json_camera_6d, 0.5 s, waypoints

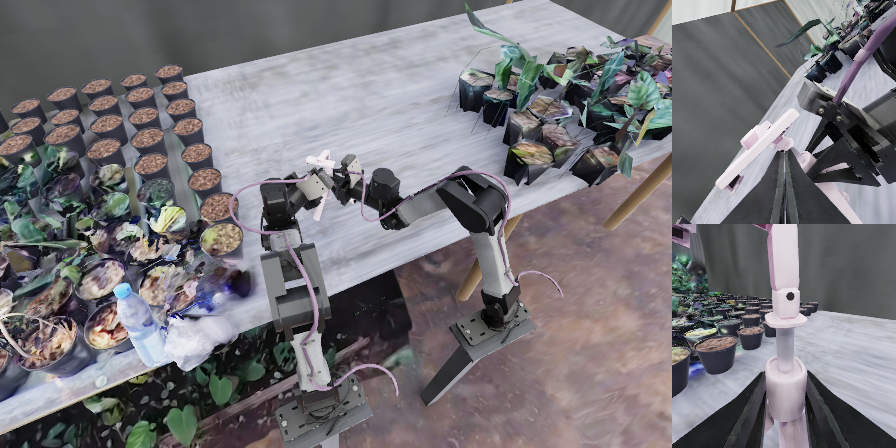R -21 -141 1038, -83 -45 32, 55 -67 49, 27. L -43 -135 929, 56 -67 49, 63 73 27, 0. Camera 1821, 0 -61 -79
{"right": {"position": [-0.021, -0.141, 1.038], "rotation": [0.009, -0.587, -0.809, 0.554, -0.671, 0.493], "gripper": 0.027}, "left": {"position": [-0.043, -0.135, 0.929], "rotation": [0.538, -0.154, -0.828, 0.630, 0.726, 0.274], "gripper": 0.000}}

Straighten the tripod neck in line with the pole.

{"right": {"position": [-0.021, -0.141, 1.038], "rotation": [0.010, -0.587, -0.809, 0.554, -0.671, 0.493], "gripper": 0.000}, "left": {"position": [-0.038, -0.189, 0.918], "rotation": [0.539, -0.185, -0.822, 0.646, 0.717, 0.263], "gripper": 0.000}}
